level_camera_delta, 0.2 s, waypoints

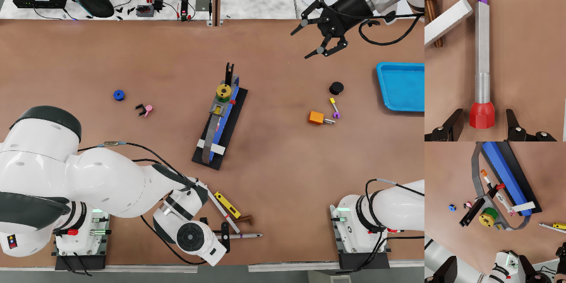R 246 561 504, -66 75 -10, 55 39 -74, 70. L -19 1031 3, 10 100 0, 5 -1 -100, 50. Camera 1046, 0 93 36, 100 0 0

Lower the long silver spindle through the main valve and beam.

R500500500499500499499 L499496501501500501501
